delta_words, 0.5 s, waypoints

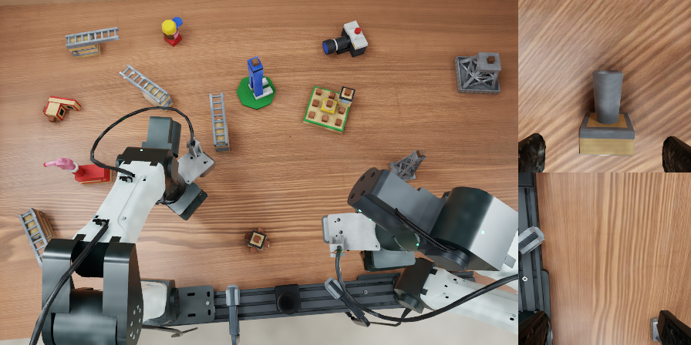R 168 673 111, -21 97 14, -7 -16 98, 68. L -175 843 220, 4 100 6, 77 1 -64, 63. Camera 883, -1 95 31, 100 1 0

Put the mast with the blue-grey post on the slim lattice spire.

R right 0 L down 24 tipnear 1 tipleft 1 close 1
